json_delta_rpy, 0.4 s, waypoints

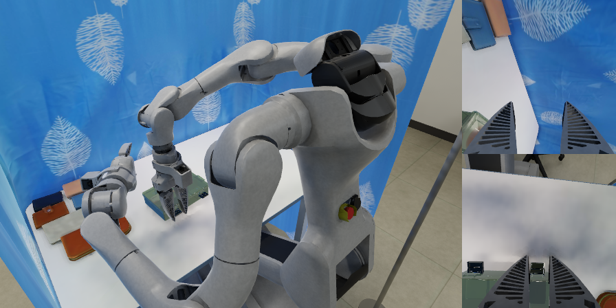R 347 180 36, -12 -1 -99, -11 99 0, 38. L 524 236 177, 81 -50 -31, 26 -16 95, 94. Camera -309 504 756, 63 -53 -56, -64 -77 0

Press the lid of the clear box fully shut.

{"right": {"position": {"x": -15.1, "y": -1.1, "z": -5.2}, "rotation": {"roll": 2.1, "pitch": -16.5, "yaw": -0.3}, "grip": 0.33}, "left": {"position": {"x": -17.2, "y": -9.1, "z": -16.7}, "rotation": {"roll": 0.6, "pitch": 0.6, "yaw": 0.0}}}
